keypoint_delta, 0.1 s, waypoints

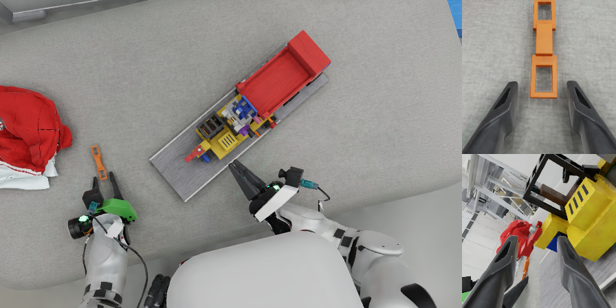R 23 947 62, -65 -1 76, 37 87 33, 26. L -256 1024 39, -25 46 85, 95 -4 30, 32. Camera 1023, 1 100 9, 100 -1 0

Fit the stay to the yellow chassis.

R501500501496495496500503500 L500502503496498498504497501
